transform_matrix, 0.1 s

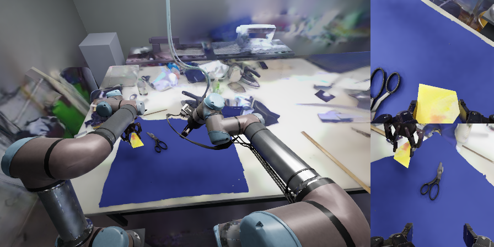R 466 -19 281, 27 38 -88, 81 -58 0, 75. L 531 295 148, -38 -20 -90, -64 76 10, 62. Camera -103 14 969, 67 -4 -74, -8 -100 -2
right matrix: 0.512 0.814 0.274 0.466 0.720 -0.581 0.380 -0.019 0.469 0.003 -0.883 0.281; gripper: 0.075
left matrix: -0.664 -0.641 -0.385 0.531 -0.617 0.761 -0.202 0.295 0.422 0.103 -0.901 0.148; gripper: 0.062

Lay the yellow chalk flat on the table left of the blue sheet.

right matrix: 0.512 0.814 0.274 0.465 0.720 -0.581 0.380 -0.019 0.469 0.003 -0.883 0.281
left matrix: -0.701 -0.518 -0.490 0.494 -0.525 0.840 -0.137 0.418 0.483 0.161 -0.861 0.102; gripper: 0.023
